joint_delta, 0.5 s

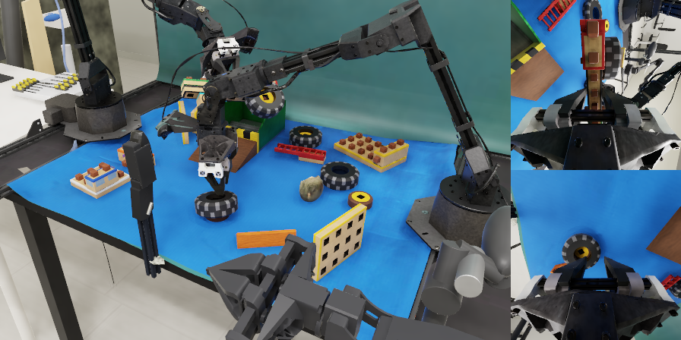R joints 16 31 -9 1 68 -5, -136 -9 54, -1 0 -100, 94 35 -1, 35. L joints 21 -6 32 -58 44 -3, 24 60 189, -39 -66 -65, -32 -56 76, 31. Camera -777 -448 546, 75 42 -51, 49 -87 0

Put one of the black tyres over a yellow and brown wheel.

R500484497499499501501 L500500500500500500469
